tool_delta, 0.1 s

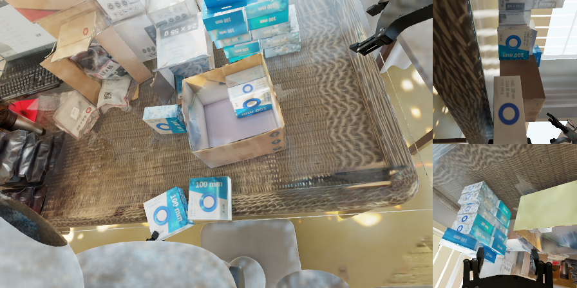R 179 400 366, -45 77 46, -49 22 -84, 69. L -384 695 2, 51 1 86, 1 -100 0, 45. Camera 718, -26 89 37, 96 28 0

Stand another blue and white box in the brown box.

R500500500500500500500 L500506500500500500455
